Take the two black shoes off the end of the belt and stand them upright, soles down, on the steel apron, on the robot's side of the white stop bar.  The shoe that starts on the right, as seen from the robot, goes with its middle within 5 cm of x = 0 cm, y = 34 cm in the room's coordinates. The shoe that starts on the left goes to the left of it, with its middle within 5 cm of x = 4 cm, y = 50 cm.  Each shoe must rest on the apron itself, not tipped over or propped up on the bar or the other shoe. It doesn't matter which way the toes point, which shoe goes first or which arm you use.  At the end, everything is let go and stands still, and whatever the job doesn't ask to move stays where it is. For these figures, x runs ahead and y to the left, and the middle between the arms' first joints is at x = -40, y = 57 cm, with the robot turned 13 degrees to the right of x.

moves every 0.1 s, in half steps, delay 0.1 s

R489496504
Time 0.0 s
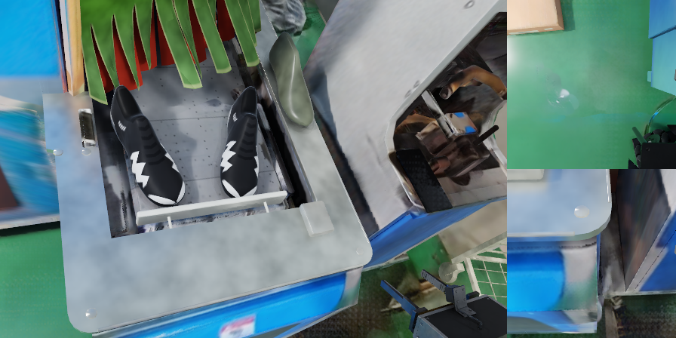C553 R624660310476563574596503529092e674639196 L425656268489595530594501533092e437641210

R476494505
R448486516500494500500
R426480525500492500500
R406474536500492500500
R392474541500490500500
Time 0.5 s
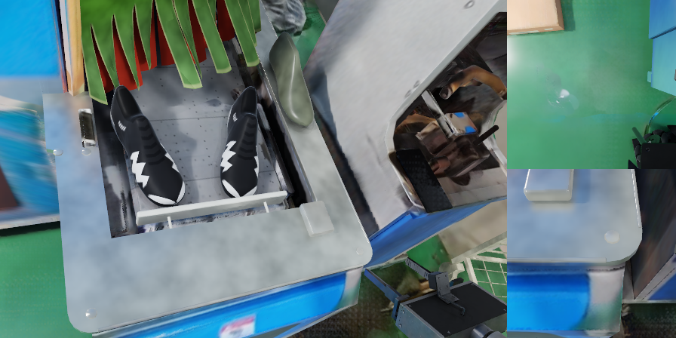C553 R614657313474563573595502532092e665647206 L425656268489595530594501533092e437641210

R385476542502490499500
R383478541503490501500
R383484541501490502500
R383488543500490500500
R383492541502488499500
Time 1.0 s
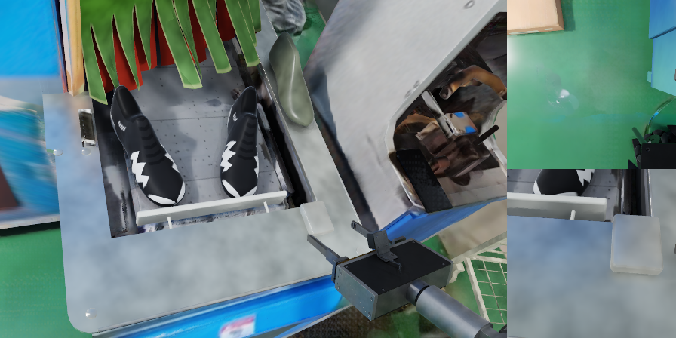C553 R582651326468562572592502540092e635654231 L425656268489595530594501533092e437641210

R383496541502488499500
R383502541500490500500
R385504540500490500500
R384510538500488500500
R384516538502490499500
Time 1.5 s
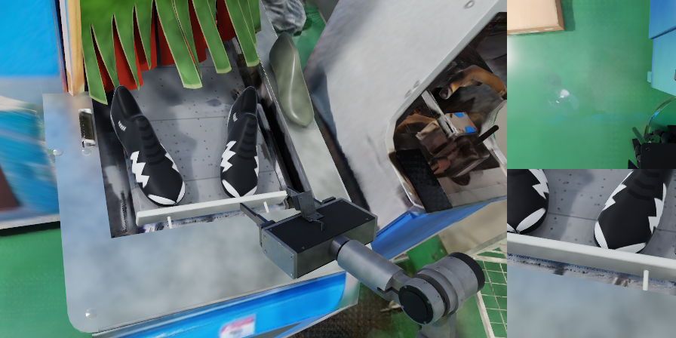C553 R550652338461562569587501549092e617649245 L425656268489595530594501533092e437641210

R386520539502490499500
R386522539499488498500
R403522533499490498500
R415520525500492500500
R442514517
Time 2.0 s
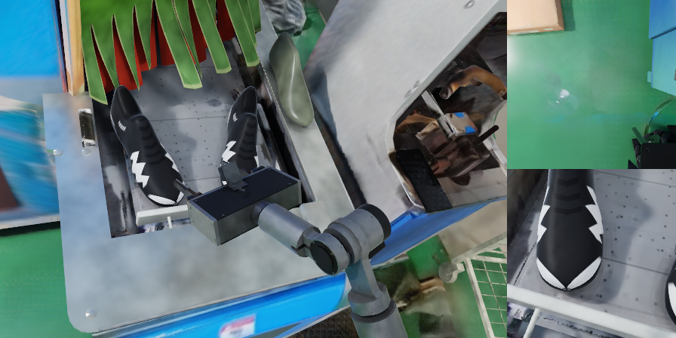C553 R522658349456561566583500556092e604641255 L425656268489595530594501533092e437641210

R467508509
R484504502
R495502498
R497502497
R497502497
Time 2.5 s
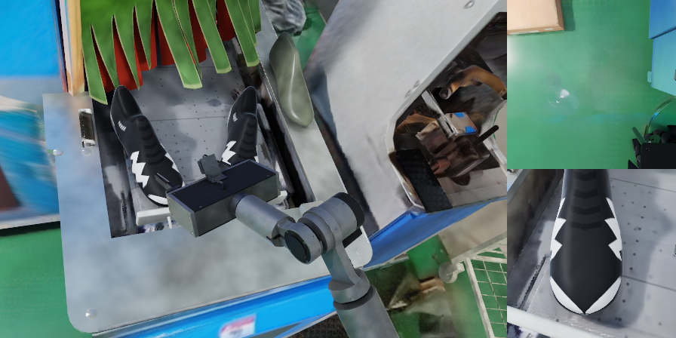C553 R516660351455561565582500557092e601638258 L425656268489595530594501533092e437641210

hold
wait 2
R496510506
R492518512503500501500
R480534525
R473550535
